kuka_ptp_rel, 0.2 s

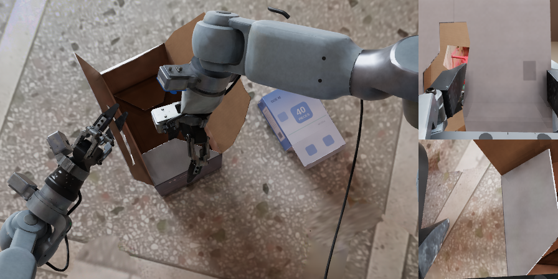R joints 0 68 -65 65 33 -28 -68, 369 21 199, -45 42 -79, 89 13 -44, 101. L joints 53 -52 13 -64 -111 30 50, 486 101 271, 58 -81 11, -3 12 99, 66. Camera 131 32 1329, 23 -7 -97, -30 -95 0

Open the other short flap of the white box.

R: PTP_REL {A1 2.01, A2 -2.75, A3 -1.16, A4 5.96, A5 2.22, A6 -2.69, A7 1.70}
L: GRIP(55.8)
